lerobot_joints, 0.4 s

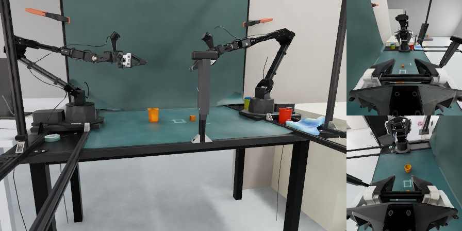R joints -1 -26 41 0 14 5, 7 -74 269, 0 87 -49, 99 -5 -9, 53. L joints 0 -55 67 0 -8 0, 0 178 294, 0 -100 -7, -100 0 1, 65. Camera -1091 287 271, 95 -22 -21, -23 -97 0
{"right_j1.pos": -0.8, "right_j2.pos": -26.0, "right_j3.pos": 40.7, "right_j4.pos": -0.2, "right_j5.pos": 14.4, "right_j6.pos": 5.1, "right_grip.pos": 82, "left_j1.pos": -0.3, "left_j2.pos": -55.5, "left_j3.pos": 67.5, "left_j4.pos": -0.4, "left_j5.pos": -8.5, "left_j6.pos": 0.0, "left_grip.pos": 100}

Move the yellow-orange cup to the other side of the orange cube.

{"right_j1.pos": -2.1, "right_j2.pos": -9.7, "right_j3.pos": 22.1, "right_j4.pos": -1.0, "right_j5.pos": 28.3, "right_j6.pos": 11.8, "right_grip.pos": 67, "left_j1.pos": -0.3, "left_j2.pos": -55.5, "left_j3.pos": 67.5, "left_j4.pos": -0.4, "left_j5.pos": -8.5, "left_j6.pos": 0.0, "left_grip.pos": 100}
